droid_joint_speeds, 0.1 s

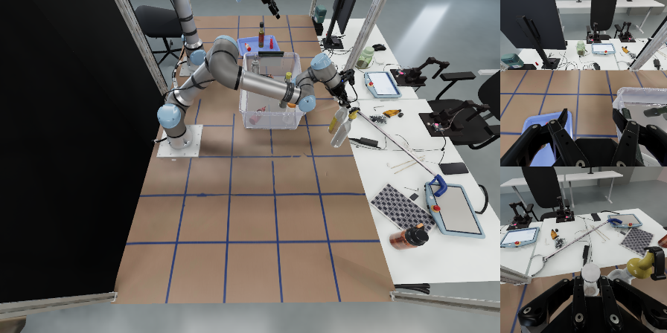R joints 87 -44 60 -151 -94 5, 946 -310 232, 70 -12 -71, -16 -99 0, 26. L joints -67 -87 -111 -35 76 18, 617 422 334, 64 1 -76, 1 -100 0, 88. Camera 436 -1116 995, -1 49 -87, 100 0 -1

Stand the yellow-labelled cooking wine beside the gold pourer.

[0.00, 0.01, 0.02, -0.04, 0.00, 0.00, 1.00, 0.00, 0.00, 0.00, 0.00, 0.00, 0.00, 0.00]
